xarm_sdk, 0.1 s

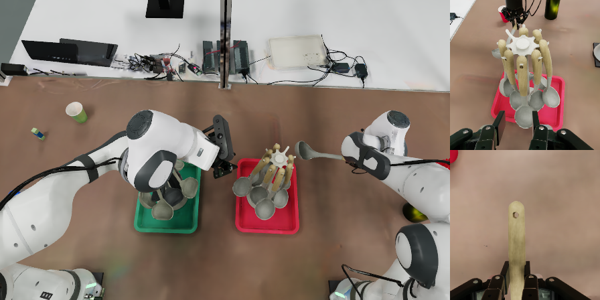R 517 -526 157, 4 2 -100, -99 12 -4, 21. L 368 -37 447, 13 -58 -81, -98 -18 -2, 37. Camera 25 -16 1267, 42 0 -91, 4 -100 2
right.set_servo_cartesian([516.8, -526.2, 156.6, -177.8, 1.4, -96.8])
right.set_gripper_position(202)
left.set_servo_cartesian([368.1, -36.6, 446.7, -178.4, -36.3, -80.3])
left.set_gripper_position(358)

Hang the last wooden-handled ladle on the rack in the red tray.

right.set_servo_cartesian([528.6, -517.4, 195.6, -179.1, 0.8, -75.8])
right.set_gripper_position(1)
left.set_servo_cartesian([368.1, -36.8, 446.7, -178.5, -36.3, -80.5])
left.set_gripper_position(359)
